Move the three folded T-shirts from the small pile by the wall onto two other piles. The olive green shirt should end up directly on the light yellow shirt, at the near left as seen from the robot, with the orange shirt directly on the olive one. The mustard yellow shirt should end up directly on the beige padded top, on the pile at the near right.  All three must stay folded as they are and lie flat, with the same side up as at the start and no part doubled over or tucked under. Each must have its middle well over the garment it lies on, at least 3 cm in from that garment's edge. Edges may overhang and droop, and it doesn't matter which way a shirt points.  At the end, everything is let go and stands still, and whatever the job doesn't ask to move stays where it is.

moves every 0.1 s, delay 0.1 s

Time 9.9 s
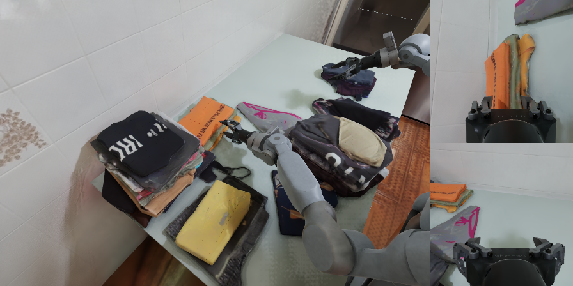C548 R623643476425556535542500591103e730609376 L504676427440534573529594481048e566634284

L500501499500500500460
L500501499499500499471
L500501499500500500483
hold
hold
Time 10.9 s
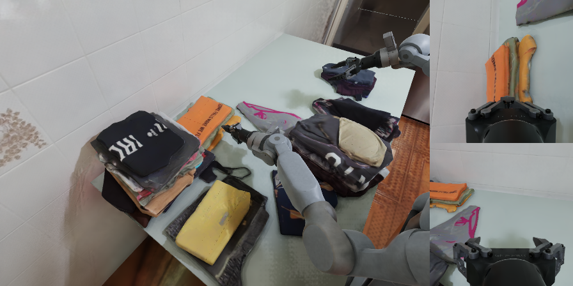C548 R623643476425556535542500591103e730609376 L504676427440533573529594481000e567635283

hold
L506500496
L513500492
L516499491
L514496494
L510495496
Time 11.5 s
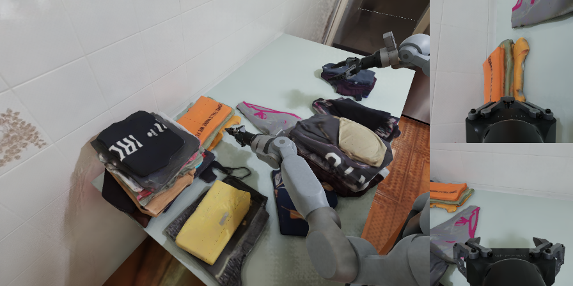C548 R623643476425556535542500591103e730609376 L509677424440534573529594481000e568636280

L506496498
L506497498
L506498497
L508498497
L508498497
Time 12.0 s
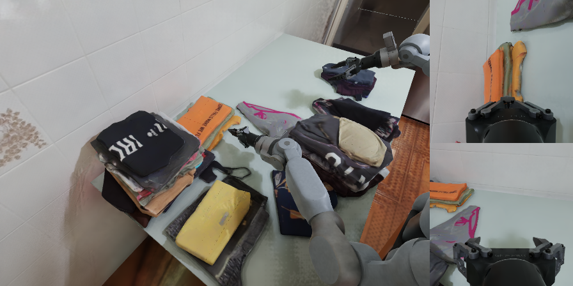C548 R623643476425556535542500591103e730609376 L512676422440534573529594481000e569637278

L507497497
L504498498
L502498500
L501498500
L501498500
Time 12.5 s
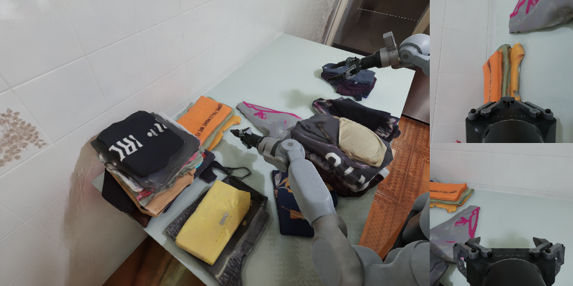C548 R623643476425556535542500591103e730609376 L514676421440534573529594481000e569637278

L500498501
L500498501
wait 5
L493499506498499497540
L485500511497499494540
L480498515498500494540
L480503513497500494526
L481505512496500494514
L482502513497500494506
